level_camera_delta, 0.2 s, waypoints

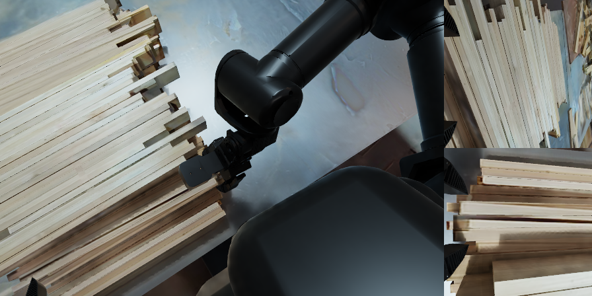R -19 665 86, -29 94 -17, -51 0 86, 61. L -376 516 -118, -11 57 81, 99 -2 14, 94. Camera 787, 0 97 22, 100 0 0

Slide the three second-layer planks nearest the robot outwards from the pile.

R499505498500500500497
